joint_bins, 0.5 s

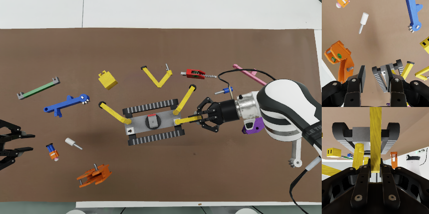R joints 2 14 5 -123 66 108 46, 489 -124 113, -19 86 -48, -98 -21 1, 17. L joints 10 -28 -6 -133 -23 104 -66, 416 382 262, 2 -32 -95, 99 -14 7, 34. Camera 462 0 748, 11 0 -99, 0 -100 0

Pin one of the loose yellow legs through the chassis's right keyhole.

128 128 128 128 128 128 128 0 128 128 128 128 128 128 128 101
